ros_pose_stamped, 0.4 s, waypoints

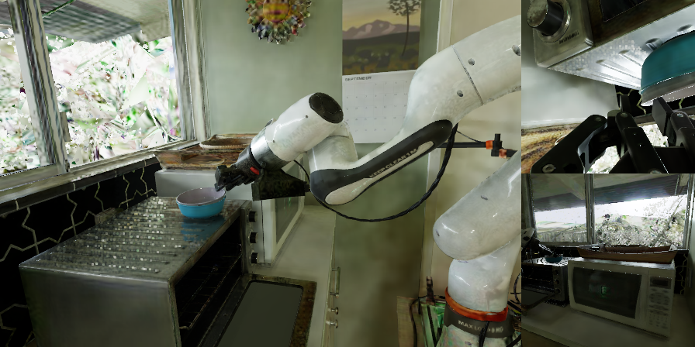R 567 80 315, 79 -28 -54, 43 88 17, 28. Camera 195 757 517, 36 -90 -22, -93 -36 -4
pose: {position: {x: 0.5670, y: 0.0804, z: 0.3148}, orientation: {x: 0.239, y: 0.846, z: -0.031, w: 0.476}}
gripper: {position: 0.0284}

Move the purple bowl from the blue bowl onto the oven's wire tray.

pose: {position: {x: 0.5724, y: 0.0826, z: 0.3164}, orientation: {x: 0.240, y: 0.847, z: -0.028, w: 0.473}}
gripper: {position: 0.0287}
